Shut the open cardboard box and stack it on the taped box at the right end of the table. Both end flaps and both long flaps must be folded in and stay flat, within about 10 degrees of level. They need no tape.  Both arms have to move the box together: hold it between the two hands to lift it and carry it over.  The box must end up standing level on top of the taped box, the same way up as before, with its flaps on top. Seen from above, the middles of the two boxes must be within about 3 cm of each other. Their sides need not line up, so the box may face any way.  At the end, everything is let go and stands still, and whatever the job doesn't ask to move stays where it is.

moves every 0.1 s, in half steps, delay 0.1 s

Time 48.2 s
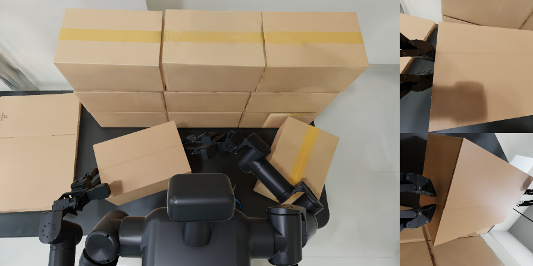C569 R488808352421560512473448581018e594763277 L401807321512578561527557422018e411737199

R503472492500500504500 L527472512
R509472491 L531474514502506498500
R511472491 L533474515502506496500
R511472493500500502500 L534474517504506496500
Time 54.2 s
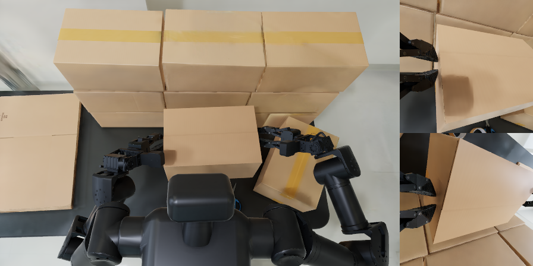C569 R562773352434565537496447585018e624737244 L470772346545572553505557418018e410767244

R491494491 L524494498
R491492491 L522496496500506496500
R491492491500496502500 L524496496500506496500
R491492491 L522496496500506496500
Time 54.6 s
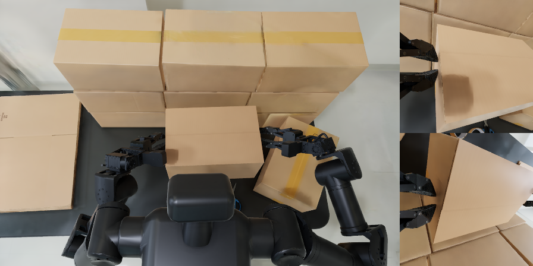C569 R564773352434565538497447585018e623737243 L472772347546571553505557418018e412768246

R489490491 L522496496
R489492491 L520498496
R487492491502496502500 L520498496
R487492491 L518496497
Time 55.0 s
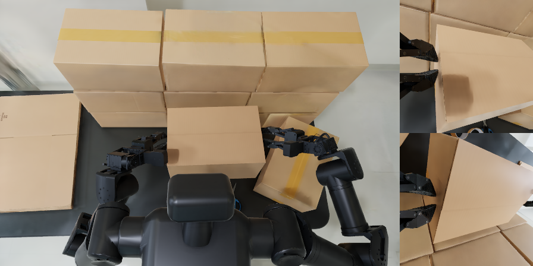C569 R566772352435565538497447585018e623737242 L474772347547571553505557418018e413768247

R487492491 L518496497
R487492491 L518498497
R487494491500496502500 L520498496
R487494491 L520496496500504496500
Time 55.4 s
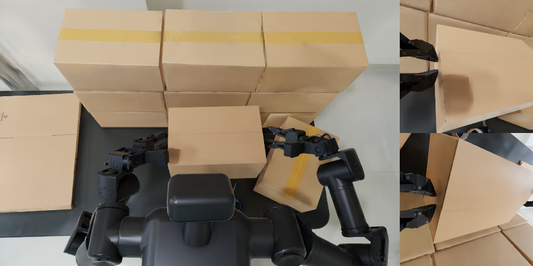C569 R566772352435566539497447585018e623737242 L474772347547571553505557418018e413769248

R487494489 L520496494500506496500
R487492489 L518496495500506496500
R485492491 L518496497
R485492491502496504500 L518496497
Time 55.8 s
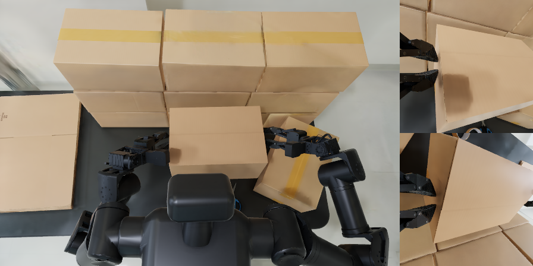C569 R568772352436566539497447585018e623737241 L475772347548571552504557418018e413769248

R485494491 L518496497
R483494491 L516496495
R483492491 L514496495
R483492491 L514498495
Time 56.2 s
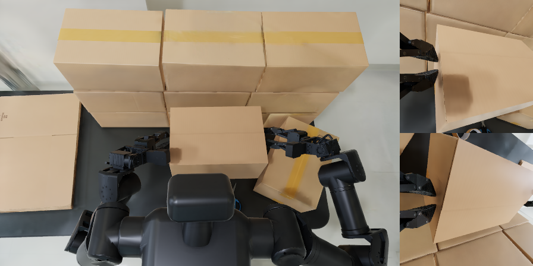C569 R568772351436566539498447585018e623738241 L476772348548571552504558418018e414769249

R481492493 L514498495
R481494493 L514498495
R481494493 L514496495
R483494493 L516496495
R483494493 L515496493
R481492491 L513498493
R481492491 L513498493
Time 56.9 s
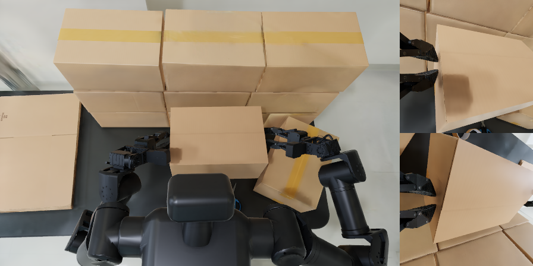C569 R568772351436566539498447585018e623738241 L476772348548571552504557418018e414769249

R481492491 L514498495
R481492493 L514496495
R481492493 L514496495
R493492491500498502500 L524496496500506496500
R505492490 L536496499500508496500
R511492489500500500500 L544498500500508496500
R507492489 L540496501500506496500
R507494489502500502500 L540496499500508494500
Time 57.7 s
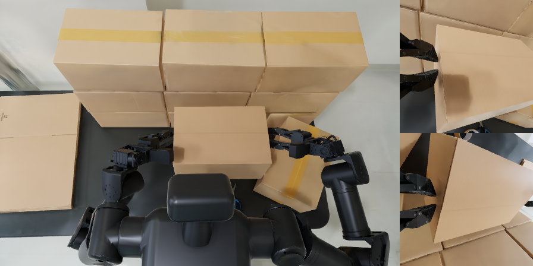C569 R572772351437567540499448585018e622738239 L480772349549571551502558418018e415770252

R511494489502500502500 L542496499500508494500
R513496489 L546496498500508494500
R513494491500500500500 L546496498500508496500
R511494489 L544496500500508496500
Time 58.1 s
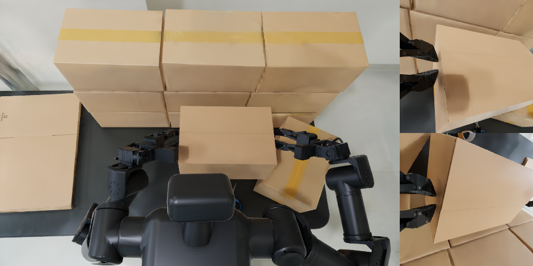C569 R578772350439567542501447585018e622738237 L486772350552570550501558418018e418771255

R511492489502500500500 L544496500500508494500
R509494489 L542496499500508494500
R509494491502500500500 L542496499500508496500e508502521
R511494491 L544496498500508496500e506500524
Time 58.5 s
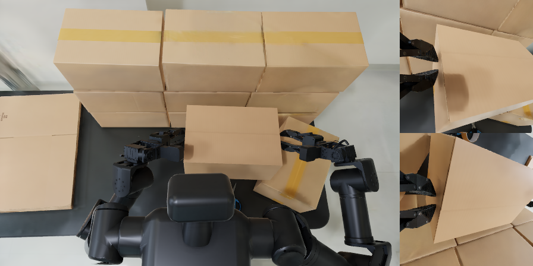C569 R583772349441568544503447585018e621738235 L491772351554569548500557418018e421772258

R511494489500500500500 L544496498500508496500
R511494489500500500500 L544496496500508496500
R511494489500500502500 L544494498500508494500
R513496491502500500500 L546496498500508494500
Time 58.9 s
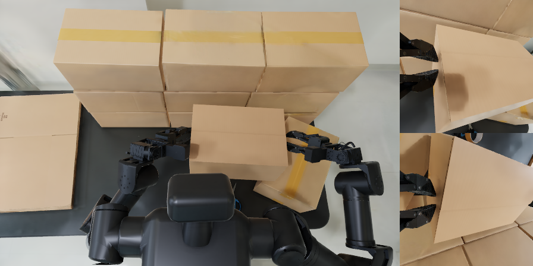C569 R589772348444569546505447585018e620738233 L497772352556568547498557418018e422772262

R509496491 L544496498500508496500
R509494491502500500500 L544496496500508496500e504498526
R511494491 L544494496500510496500e500496526
R511496491500500500500 L546496494500510496500
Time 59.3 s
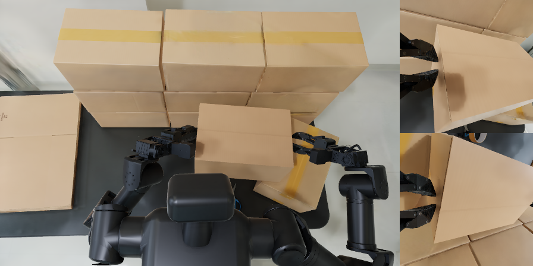C569 R595772347446570548506447585018e620738232 L503772353558568545496557418019e425773266

R511496491 L544496494500508494500
R511494491500500500500 L546494494500508494500
R513494491502500500500 L546494496500510496500e508498525
R511494491502500500500 L544494496500508496500e504496526
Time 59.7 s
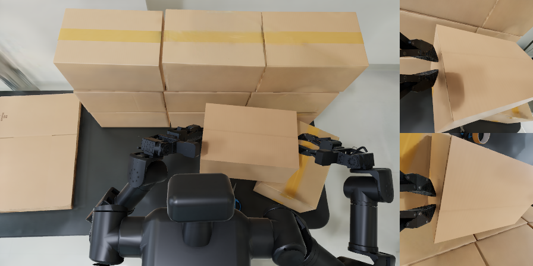C569 R601772346449571549508447585018e620738231 L509772354561567543495557418019e426773269

R509496491502500500500 L542496495500508496500
R509496491500500500500 L544496492500508496500
R513496491500500500500 L546496492500510494500
R513496493502500498500 L548494494500510494500
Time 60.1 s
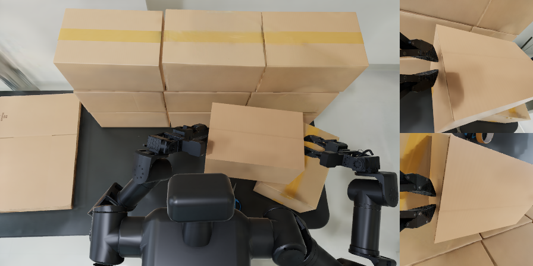C569 R606772344451571550510447584018e619738229 L514772355563566541493558419019e428772273

R513496493502500498500 L546494494498508496500e508494527
R513496493502500500500 L546494492500508496500e504492530
R509496493500500500500 L542494493500510496500
R509496491500500500500 L541496491500510496500
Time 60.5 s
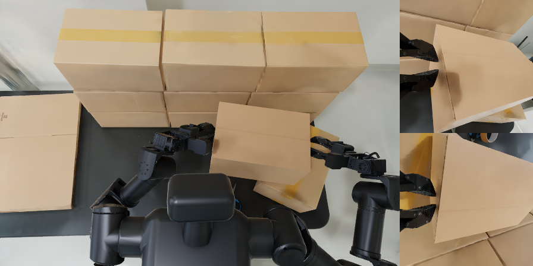C569 R612772343454572552512447584018e619738228 L520772356565565539491557419019e429772277

R511494493502500498500e494508498 L546494492500508496500
R513496493502500498500 L548494492500508496500
R512494495502500500500 L546494494500508494500e506492526
R512494495502500500500 L546492492500508494500e502490528
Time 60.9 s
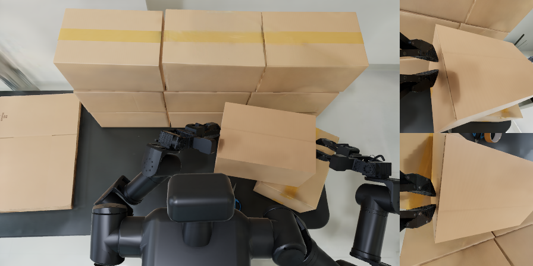C569 R617772341458574553514448584018e618738228 L526773356567565537490557419019e432771280

R509494493502500498500 L543494490500510498500
R509494493 L543494488500510496500
R511496493500500498500 L543494490500508496500
R511496493 L545494490500508496500e510492523
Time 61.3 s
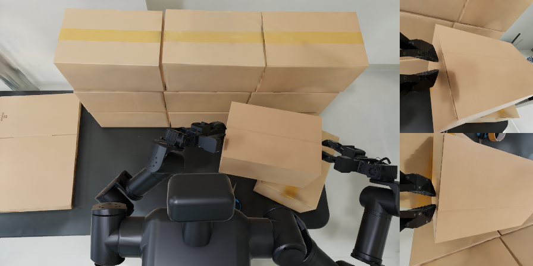C569 R623772340461574554515447584018e618738227 L532773357569564535488557419019e433770284

R514496495502500498500 L547492490500508494500e506490528
R512494495502500498500 L545492488500510496500
R509494493502500498500 L543494488500510496500
R513496493500500498500 L545492490500508496500
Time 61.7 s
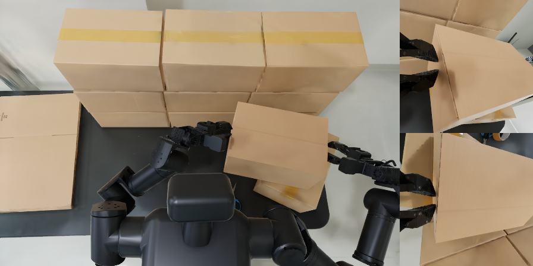C569 R628772338464575555517447583018e618738226 L538773357570563532486557419019e434768288

R512498495500500500500 L543492488500508496500
R512496495502500500500 L543490488500508496500e506488526
R512494495502500498500 L545490488500508494500e504484530
R512494495502500498500 L545492488500510496500
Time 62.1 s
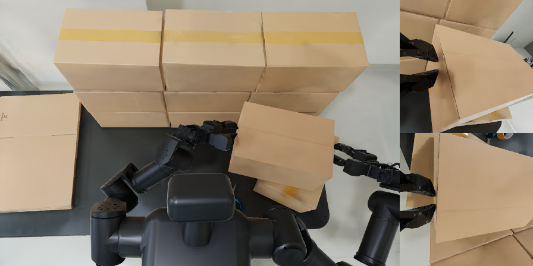C569 R634772337467576556519447583018e618737226 L544773357572562530485557419019e437767291

R512496495500500498500 L545494486500510496500
R513496493500500498500 L547490486500510496500
R514496495500500498500 L547492486500510496500e512488523
R512496497502500498500 L543490486500508496500e508484525
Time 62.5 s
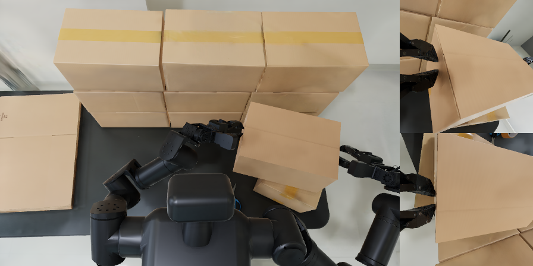C569 R639772335471577556521448583018e618737226 L550773358574561528483557420019e439765294

R510494497502500498500 L541492487500508496500
R512494495502500498500 L543492486500508496500
R514496495502500498500 L547490484500510494500
R516496495500500498500 L547488484500510494500e512484523
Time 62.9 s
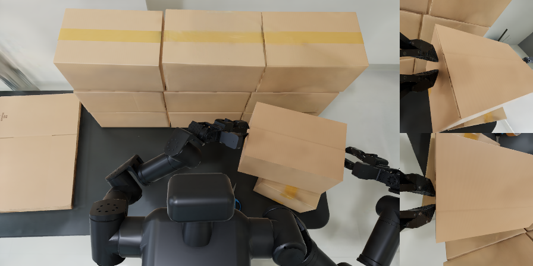C569 R644772333474578557522447582018e618736225 L555774358575561526481557420019e441763298

R516496495500500498500 L545490484500508496500e510480527
R512494497502500496500 L543490486502508498500
R512496497502500496500 L543490486500508496500
R512496497502500498500 L543488486500508494500
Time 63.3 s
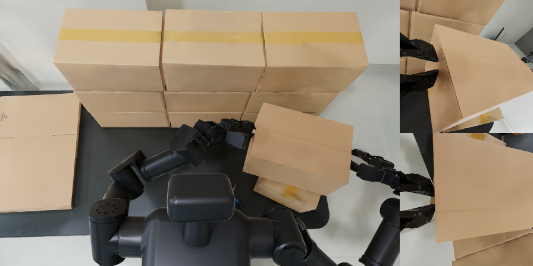C569 R650772331478579557524447582018e618736225 L561774357576560523480557420019e443761302

R514498495500502498500 L545488484500510494500e512482521
R516496495 L547490484500510494500e510478527
R512496497502500498500 L543490486502510496500
R512496497502500496500 L543490484502508496500
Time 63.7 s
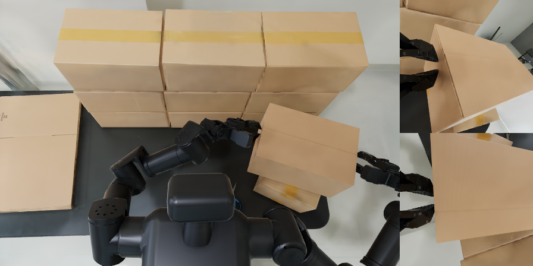C569 R655772329481580557526448581018e618735225 L567774357578559520478556420019e445758305

R512496497500500496500 L543488484500508496500
R512496499500500498500 L541486483500508496500e514482521
R504496502 L533486485502506496500e506480522
R500496502502498500500 L529488486502506496500
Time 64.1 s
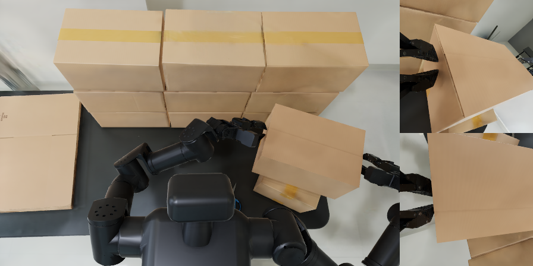C569 R660773327485581557527448581018e619735225 L572775357579558518477557421019e448756307

R500496502502498498500 L529490484500506496500
R504496502 L533488483500508496500
R504496502502498498500 L533486483500508496500e508480519
R502496502 L529486484500506496500e504478522
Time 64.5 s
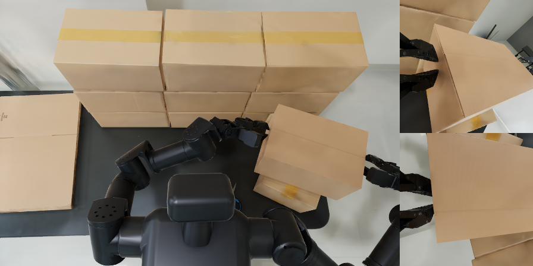C569 R662773326487581557528448581018e619735225 L575775357580558517476556421019e449754309

R496494504502498500500 L525486486502506496500
R496494504 L525488486502506496500
R496494504502498498500 L525486486502506496500
R495498506 L521488484500504496500e503484514
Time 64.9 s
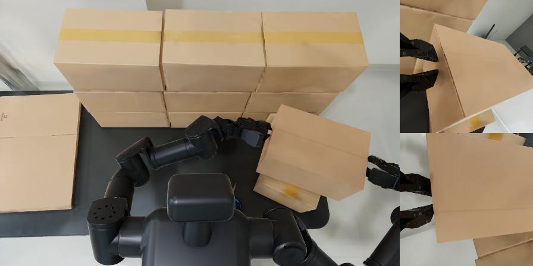C569 R664773325488581557528447580018e619734225 L577775357580558516475557422019e449752312

R491502507 L517492485e497484514
R487502509 L513494487
R487504507 L513494485
R487504509 L513492485
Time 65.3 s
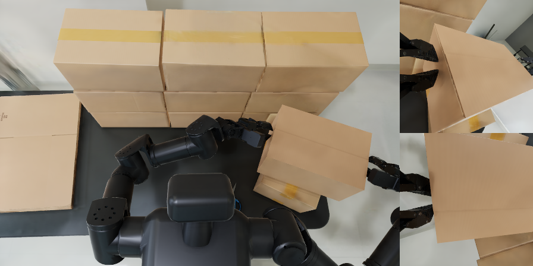C569 R665774325489581557528447580018e619735225 L578776357580558516475557421019e449750313

R487504509 L513494485500504496500e497488510
R487502509 L513494485500504496500e497486512
R485500509 L513494487502506498500
R487502507 L513492487502506498500
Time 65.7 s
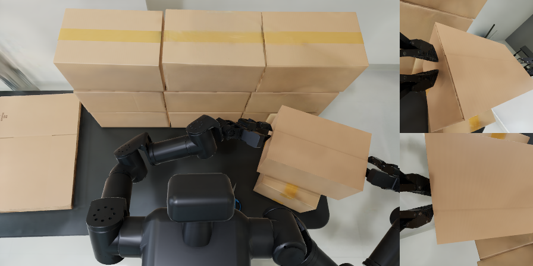C569 R665775325489581557528447580018e619735225 L578777357580557516475556421019e448748314

R487502507 L513492485
R487502509 L513490485
R487502509 L513492485
R487502509 L513492487e497486510
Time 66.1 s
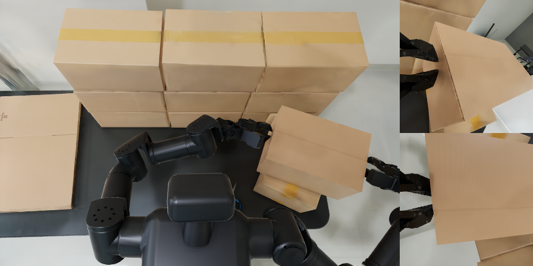C569 R665776325489581557528447580018e618735225 L578778357580558516474557422019e448748315

R487502509 L513494487e497484512
R487502509 L513494487
R487500509 L513494485
R485498509 L511492485
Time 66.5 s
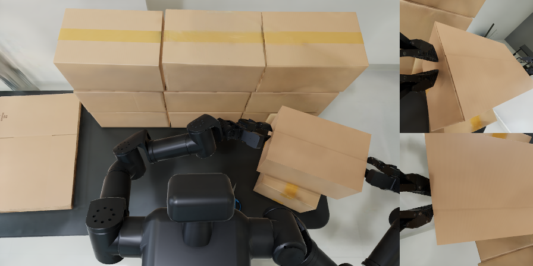C569 R665777325489581557529447580018e618735225 L579778357580557516474557422019e447746316

R485498509 L511492485
R485498509 L511492485
R485498509 L511492485
R485498509 L511492485
R485498509 L511492485
R485498509 L511492485
R485498509 L511492485
R485498509 L511492485
R485498509 L511492485
R485498509 L511492485
R485498509 L511492485
R485498509 L511492485
R494498504504498502500 L501494490
R504498502508502503500 L491494493
R514496499510504503540 L486492497500502498540
R522492496510508503540 L480490504500500498540
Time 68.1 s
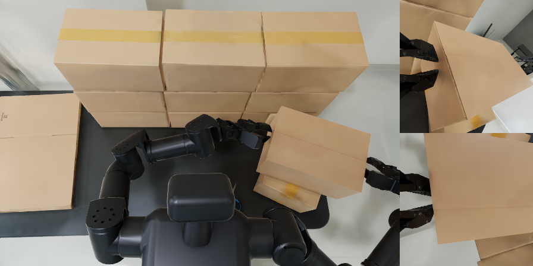C569 R665777325489579560529445578022e618736224 L578778356581556514474558423022e445746316

R520492494508506501540 L483492507498498498540
R518488495506506502540 L485486507498498500540
R518482497506506502539 L484478505500500500539e483482511
R520480496506506502529 L483472507502498500528e481478514
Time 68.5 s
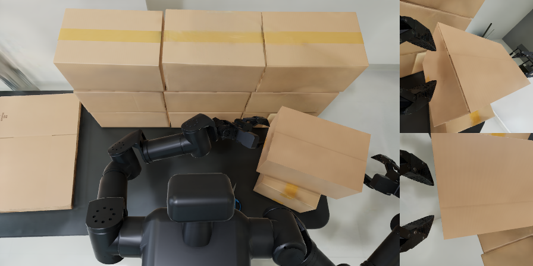C569 R668775324490576564533442574072e617737224 L575776355582556513474557422073e442746316

R520482494504504502516 L481472510502498500515
R520480494504504500506 L484472503500500500505
R520478494506504500500 L483472507
R516480495506504502500 L485470507
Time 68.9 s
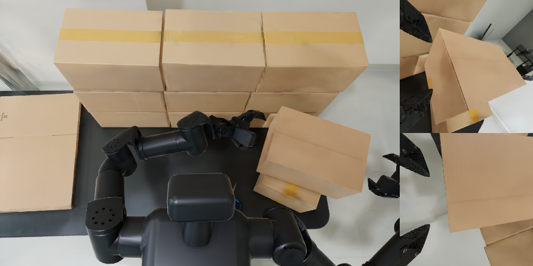C569 R672772323491574567535440572095e617736224 L571771355582556513473557422095e439743318

R512490497 L491482507
R506496500 L497490506
L497496506
L498496506
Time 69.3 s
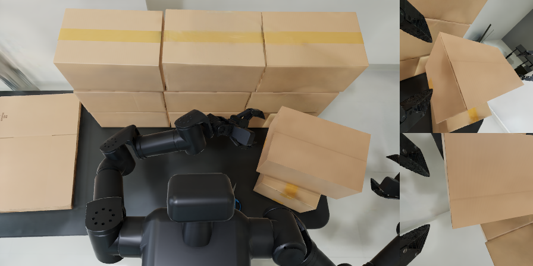C569 R673770323491572568537438570095e617736224 L570769356582556514474557422095e438742318

L498496506
L498496506
L498498504
hold
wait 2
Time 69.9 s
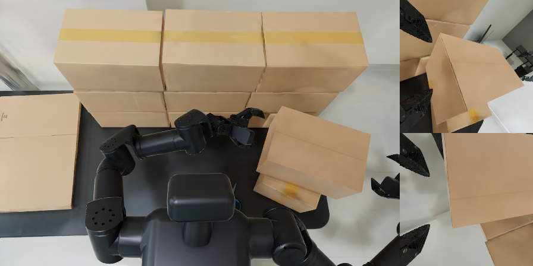C569 R673770323491572568537438570095e617736224 L570768356582556514474557422095e438742319

hold
hold
hold
hold
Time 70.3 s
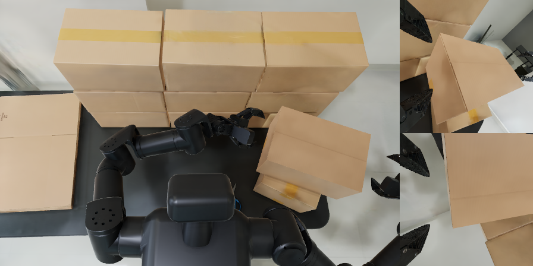C569 R673770323492572569537438570095e617736224 L570768356582556514474557422095e438742319

hold
hold
hold
hold
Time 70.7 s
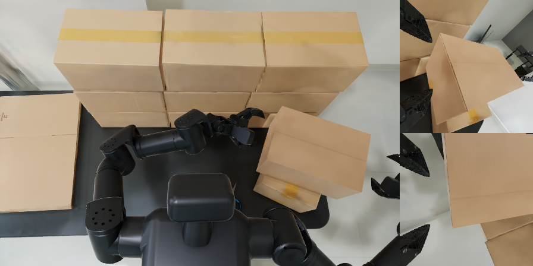C569 R673770323492572569537438570095e617736224 L570768356582556514474557422095e438742319

hold
hold
hold
hold
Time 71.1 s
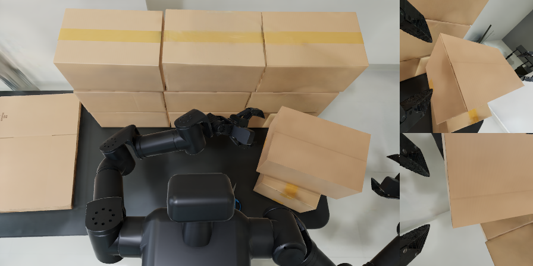C569 R673770323492572569537438570095e617736224 L570768356582556514474557422095e438742319

done
